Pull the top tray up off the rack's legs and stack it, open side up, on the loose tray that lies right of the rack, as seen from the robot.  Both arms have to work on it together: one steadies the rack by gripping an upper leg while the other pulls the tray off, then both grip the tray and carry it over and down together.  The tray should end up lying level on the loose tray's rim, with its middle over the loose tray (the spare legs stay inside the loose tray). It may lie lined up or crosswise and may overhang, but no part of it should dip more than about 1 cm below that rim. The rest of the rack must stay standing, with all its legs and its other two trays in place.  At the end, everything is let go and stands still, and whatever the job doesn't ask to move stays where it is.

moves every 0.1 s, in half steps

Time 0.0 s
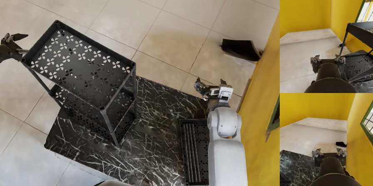C569 R572757368508560580599500490090e563707218 L409713382548559565579503439090e360677244

R480488487504494500495 L507472507497508498500
R457476474508490503495 L517444515494516499500
R429462451514482504490 L523402528494528499489
R407448440517476506492e533488417 L534386528492536497489e461378601
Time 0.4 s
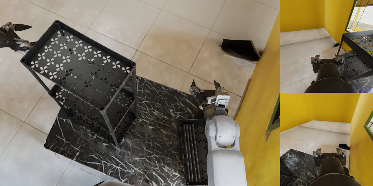C569 R564753363501555584600502497083e563707210 L414703383557561555570498429087e356668253

R399442431517472506488e541478415 L534376528493536500485e476380603
R397438431517470506492 L536386518492538502491
R395438430515470507488 L549394504494536501488
R398438430515470507492 L556396497497534501492
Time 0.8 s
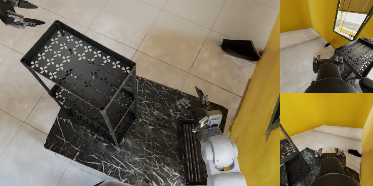C569 R541739348479543588598507521068e571702192 L424677384570564530544493411069e356650274

R398434430517468506488 L562410475499534502487
R400438426515468507491e536466449 L564420462501530503491e513456541
R401436427515466507487e535466458 L566440439501528506487e496454514
R401434427515466507491 L566456421502528508491
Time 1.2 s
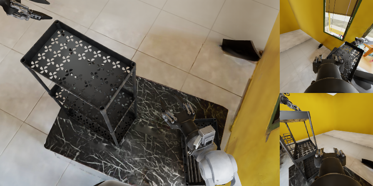C569 R521725333456531584590508544053e577696183 L437662374574566514524494403054e358644281

R404436427515468507488 L568474401503530507487
R404436427515468507492 L567486388504530505491
R409440430515468507493 L559504379504532500493e469468459
R414442433515468507500 L554512374504534498500e467462454
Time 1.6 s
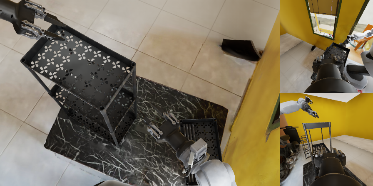C569 R502712319436520574577506564042e581691178 L450660352575566500502497400043e355640277

R422448440513470506500 L541530373500538496500
R424448444513472506500 L539536372501542491500
R433454452512476507500 L527540385497544486500
R441458459510478506500 L519538397495546481500
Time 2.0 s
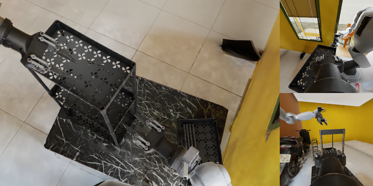C569 R487703308422511562563503578041e583690179 L457665327577559476471499404042e351637271

R455470470510484504500 L510534426494540482500
R466474479508488503500 L505528447495534485500
R474484484503490502500 L502516466496524488500e504482517
R482488491503492502500 L499512478497516493500
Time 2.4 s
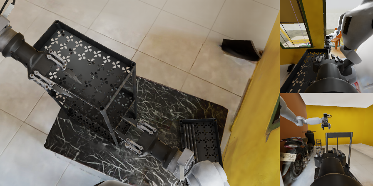C569 R482699304418507556556501583041e583691180 L459670317575550458451500413042e353638273

R490494496 L496508491498508499500
L498504499
hold
hold
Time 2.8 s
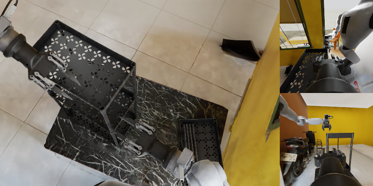C569 R480698303417506555555500584041e583691181 L458671316574550455448500415042e353634275

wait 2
R483500508 L504514498503500502494
R467500519 L509530494504500505494
R459500524500500500492 L513538487504500509488
R460500527500502500492 L514538485504500509491
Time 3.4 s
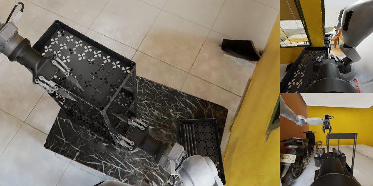C569 R474698307417506555555500584037e579696186 L460676315572554457448500414032e353634274

R469502521500500500486 L513528487504500505486
R475502513500500500490 L509522489502500504490
R490504508498500499468 L503512495501502503474
R496502502498500499473 L502504497499502502478
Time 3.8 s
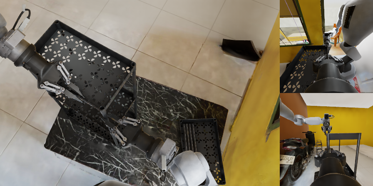C569 R470698309416506555555500584012e576699189 L461680314571557457448500415008e353635274

R502502501500500500485 L500502500500500500489
R502502504500502500490
R502502504501502498490
R505502503501502498490
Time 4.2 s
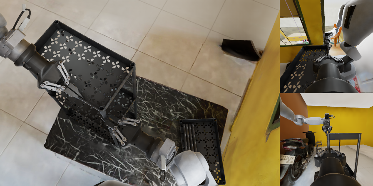C569 R469698309416506555555500584010e576699189 L461680314571557458448501415004e353635275

R503502502
R503502502
R503502502
R503502502
R503502502
R503502502
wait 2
L498496499
L499490497
L501480498
L500472500
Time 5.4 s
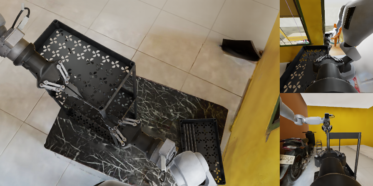C569 R470698309417506555555500583010e576699189 L461678313570557457448500414004e353634274

L500462500
L502458501
L503458502
R497500498 L504460505
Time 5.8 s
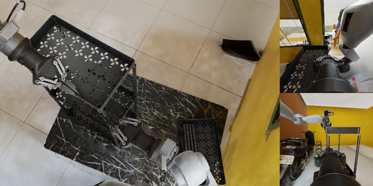C569 R470698310417506556556499583010e576699189 L461671313570557457448499415004e353633274

L504474505
L504488505
L503496502
L502496504
L502496504
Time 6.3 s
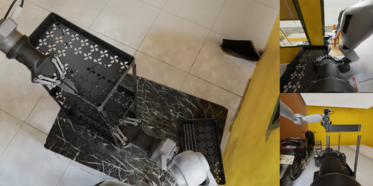C569 R470698310417506555555499583010e576699189 L461669313570557457448500415004e353633275

L502496504
hold
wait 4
R500500500499500502520
R500500500500500500520
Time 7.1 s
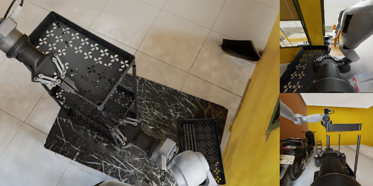C569 R470698309417506555555500583013e576699189 L461669313570557457448500415004e353633275

R500500500500500500516
hold
R500496500
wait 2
R518490490501502503510 L503494499
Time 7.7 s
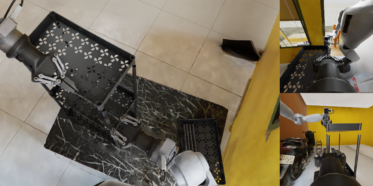C569 R470698309417506555555500583030e577698188 L461669313571557457448500415004e353633275

R537482483501504506510 L504486500502498501497
R568464478503512507507 L520482503507494497497
R589444478506518509500 L530480505512492496497
R596432486507522507500 L538488503515490495497
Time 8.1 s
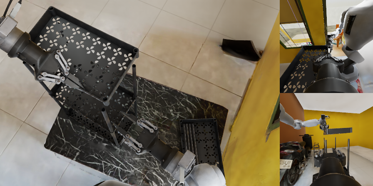C569 R482690305421500561561502579038e581691178 L465666315573557463452505412004e352633274

R592428496507524507500 L545492507516488493497
R588422505507526507500 L551498505519488493497
R587422511509528505500 L557502507520486494497
R582418523509532505500 L562504510523484493497
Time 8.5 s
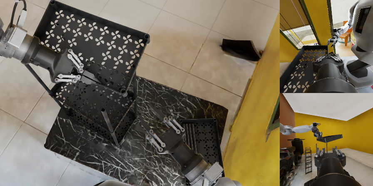C569 R501675307434493575575502566038e585682166 L476664319580557480463520409004e351632272

R580420531507534507500 L565506512525482494497
R571420544507536507500 L572510514526482495497
R566422557509538505500 L576510514526480495497
R552424572509540505500 L576512514526480495497
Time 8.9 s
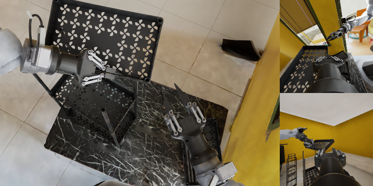C569 R519658319462486591592503539038e578688168 L492665326584554509482542411004e352633273

R538432582509540505500 L573514515527482498497
R518442589507540504500 L561512512523486498497
R506454593503540502500 L551510508520488498497
R494468578502534504500 L533510504512492500497
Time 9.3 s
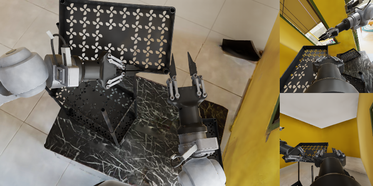C569 R525648337492482598600504509038e564705190 L504667331582550527493556418004e356638280

R490478566502530501500 L525506494504498500497
R491490549498522499500 L509504501
R490492536500514500500 L504504498
R496498518500508500500e507500535
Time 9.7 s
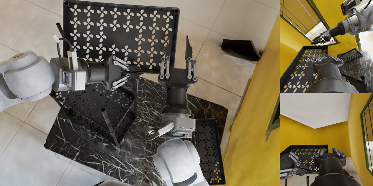C569 R524645346506482598600504494038e553711205 L506667331582549529494558418004e358639282

R496504507e520494517
hold
hold
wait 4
R500510514496498500500
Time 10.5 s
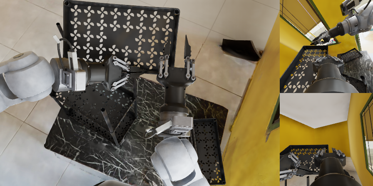C569 R523646347507483598600504494038e556710208 L506668331582550529494558419004e358639282

R500520531490498501500
R505524538488500500489
R505522538490500501489e529488544
R505518529493500500484e544484539
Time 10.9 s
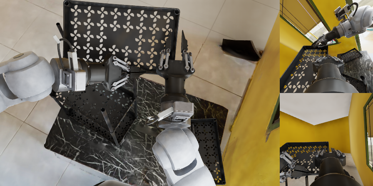C569 R524651354506491599600505494028e558709214 L506668331582550529494558419004e358639282

R502512523495500497490
R498506511497500498474
R500502504498500499478e507496507
R500500500500500500489e507496504
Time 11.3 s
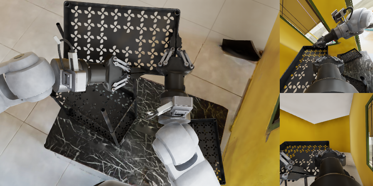C569 R523652356505492600600504495004e561708217 L506668330582549528494558419004e358640282

hold
hold
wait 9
R515502488503504499496 L509502494504502500497
R527502475504506498496 L519506484506504499497
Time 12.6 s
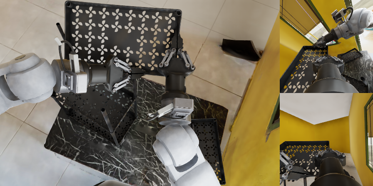C569 R524651355506491599600504494004e562708216 L507667330582549529493559419004e358640282

R546508453507512497496 L534512467507510497497
R560506441508514498496e541484426 L546514456509514496497
R572514425506516499496e546476406 L557520441508516498497
R580514416507518497496 L564520434508516498497
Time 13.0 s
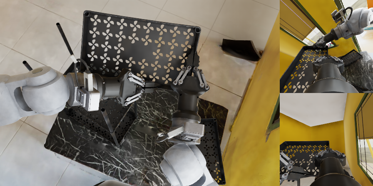C569 R537653342516485597599503484004e570704199 L518671319586545523486564425004e364645288

R582522412504518498496 L566524431504516500497
R582526412503518499496 L567528429502516501497
R581534414500518500496 L567534429502516501497
R579542417497516501496 L565540430500514500497
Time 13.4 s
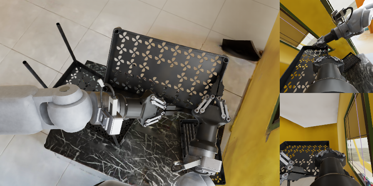C569 R554658324528482594596503472004e576693175 L531677305588545514477566429004e375653297

R575554420496512500496 L564550431497512501497
R573562423496512500496 L562556430494512501497
R567576429493510500496e510416412 L557570434493508503497
R562588435490508501496 L553580437492506502497
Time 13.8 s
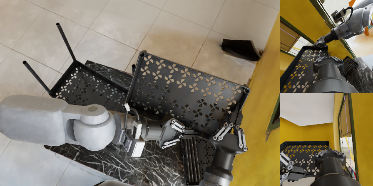C569 R566668311534484593594504466004e580678157 L543686292589546507472565429004e387662301

R555600442487506499496 L547590442490504501497
R549606451486504500496 L543596446489502503497
R543614461486502500496 L537604455486500503497
R538618465486500500496 L534606460485500502497
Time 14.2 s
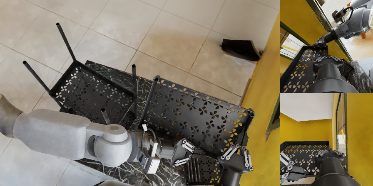C569 R577691300536492593593501464004e582667149 L553707281588547501471558424004e397675299

R533622473483498501496 L528608466485498502497
R528624477481498500496 L523610470483496504497
R524626484480498502496e488514500 L520610475483496504497
R523626489480496502496e486522503 L520610479483496504497
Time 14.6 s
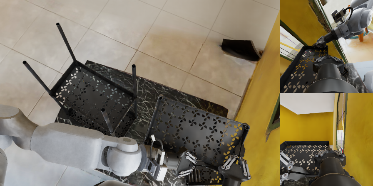C569 R582715297534504594594498466004e582667149 L558729275588548498471548417004e403685293

R523626493479496503496 L519608484481496505497
R522626495479496503496 L517608487480496506497
R520624498479498503496 L517606492480496506497
R519626500478498505496 L516606493479494508497e530540462
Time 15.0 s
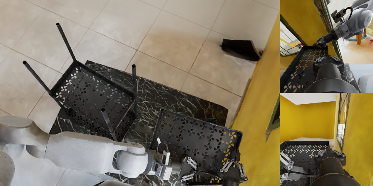C569 R585740296531518593595497469004e581672153 L562749272586550493472535411004e409692287

R520626503477496507496 L515604495479496508497e535538463
R520624503478496505496 L517602499479496508497
R521622504478498505496e485544528 L515600502478496510497
R521624504477500507496 L515600502479498511497
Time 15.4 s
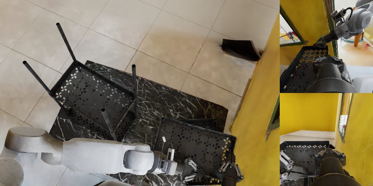C569 R589765297527534590596497472004e580680159 L565769271584553487473519406004e417698281

R521612504479502508496 L515592507482500510497
R520602503481502507496 L515584507483500508497
R515582502487500506496 L510570506488500509497
R512568503490500505496 L506560506490500508497
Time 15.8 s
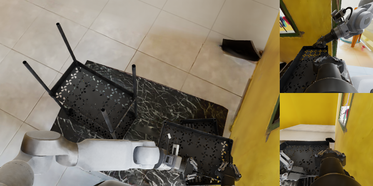C569 R592782297526545586596499472004e578686165 L568782272581555481472508404004e427701279

R510550504493500503496 L503544507494500506497
R506538501496500502496 L501536506496500502497
R503520499 L501520503
R501510498 L497510501
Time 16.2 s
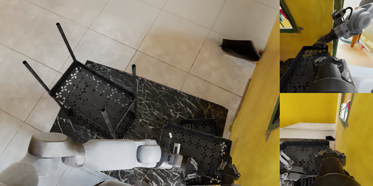C569 R593790298525548584596499472004e576690168 L569789272580556479471505404004e432701278

L496504502
L496504502
L497504501
L497504501
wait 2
R503510499497502501496 L501510503498500503497
R504520500 L502518504
R507526504496502502496 L503524507498500503497
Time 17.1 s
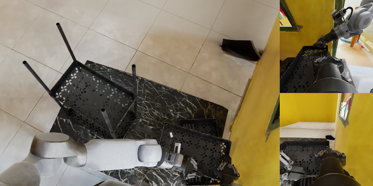C569 R593793298525550583596500471004e576691170 L570791272579557478471503404004e434702278

R505532503 L503528507
R505532503 L503532507496500502497
R504534500497500501496 L501532506
R504528500 L501528503
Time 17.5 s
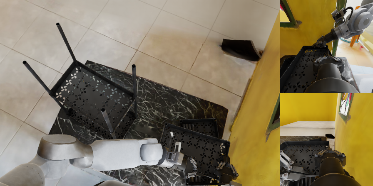C569 R594799299525551582596501471004e574694173 L570797273579557476471500404004e438702276

R503522499 L501522503
R501516498 L499518502
R501512498 L499512502
R501506498 L499508502
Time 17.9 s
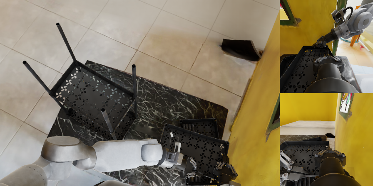C569 R594802299525551582596501471004e573695175 L570800273579557476471500404004e441702275

L499504502
hold
hold
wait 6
R500502500500500500522 L497502501500500500523
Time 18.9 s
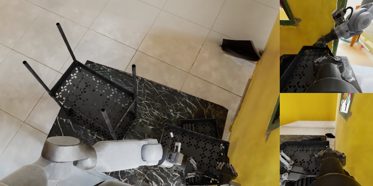C569 R594802298525551582596500471005e573695175 L570800273578557477471501404006e441702275

R500502500500500500522 L497502501500500500523
R499498502500500500517 L503496499500500500518
R494496506502500501505 L509490494499500497505
R495496504 L509490494
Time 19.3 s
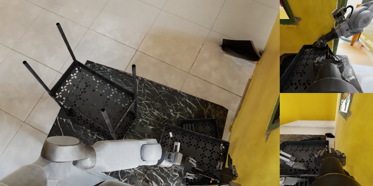C569 R595803298525552582596500471025e573695175 L570801274578558477471501404026e441702275

R498498503 L505494496
R498498503 L504496498
R497478498 L501478498
R495458492 L497458501
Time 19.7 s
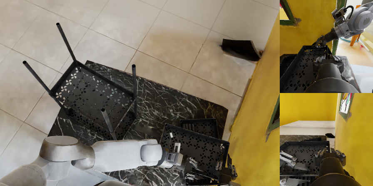C569 R594801298525551582596500471025e573695174 L570799273578558477471500404026e440702275

R493432489 L497430498
R486416489 L497410493
R474418496 L498410485
R469430497 L497422479
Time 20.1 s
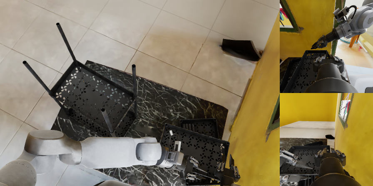C569 R591787295525552582596500470025e578687166 L568785272578558477472500404026e429701280

R479460499 L498456485
R494486501 L501482494
R504498500
R504498500 L500500504
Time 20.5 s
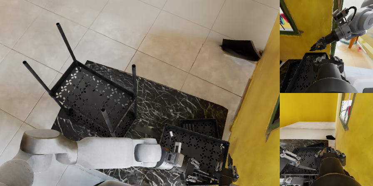C569 R588783295525551582596501471025e579685163 L568780270579557477471501404026e426700280

R504498500
R504500500
hold
hold
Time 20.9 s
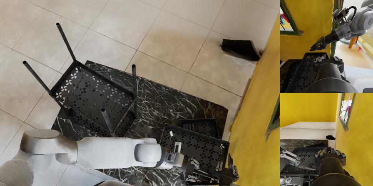C569 R589782296525551582596501471025e579684163 L568780270579557477471501404026e426700280

hold
hold
hold
hold
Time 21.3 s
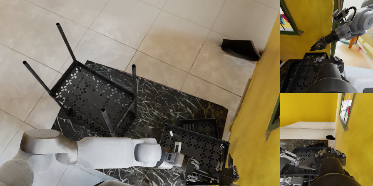C569 R589783295525551582596500471025e579684163 L568780270579557477471501404026e426700280

hold
hold
hold
hold
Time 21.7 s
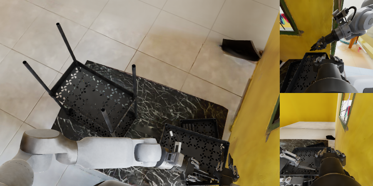C569 R589783295525551582596500471025e579685163 L568780270579557477471501404026e426700280

done
